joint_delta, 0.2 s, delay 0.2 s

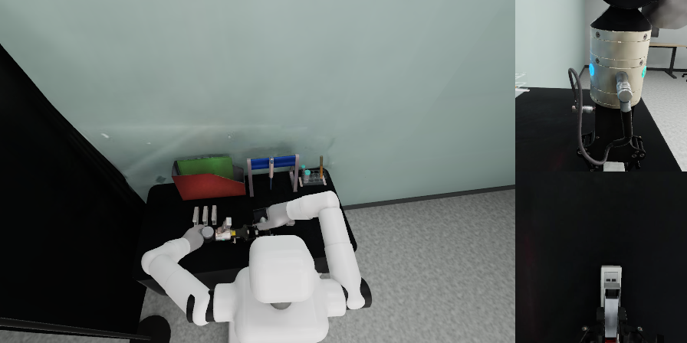R joints 98 1 -130 -81 -111 -56 -29, 378 -23 39, 1 -14 -99, -100 -4 0, 13. L joints -60 47 108 -74 -67 -38 -42, 378 50 88, 7 -98 -18, -100 -7 0, 32. Camera -119 52 1247, 62 -3 -79, -7 -100 -2

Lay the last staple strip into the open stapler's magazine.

R512502504492503496494514 L500500500500500500500501
